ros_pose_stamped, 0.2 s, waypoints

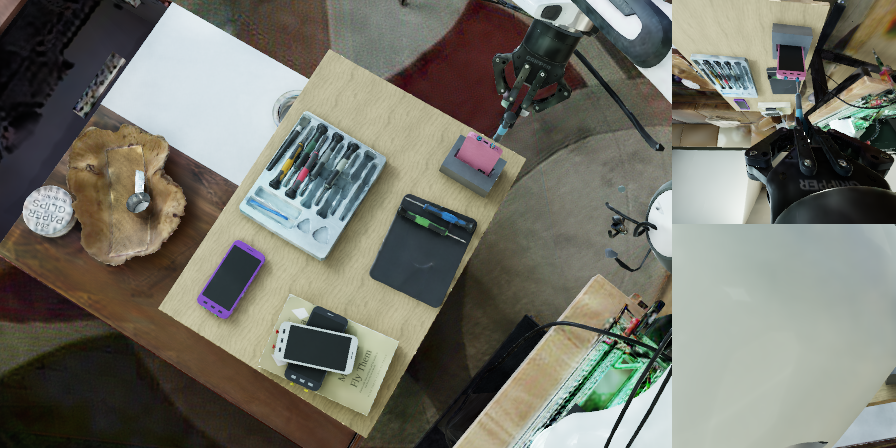R 435 -328 490, -18 69 -70, -97 -24 2, 11. Camera 331 192 1643, 16 -17 -97, -74 -68 0
pose: {position: {x: 0.4348, y: -0.3275, z: 0.4896}, orientation: {x: -0.724, y: 0.572, z: 0.307, w: 0.233}}
gripper: {position: 0.0107}

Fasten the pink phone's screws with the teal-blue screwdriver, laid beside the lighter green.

pose: {position: {x: 0.4354, y: -0.3282, z: 0.4900}, orientation: {x: -0.724, y: 0.572, z: 0.308, w: 0.233}}
gripper: {position: 0.0003}
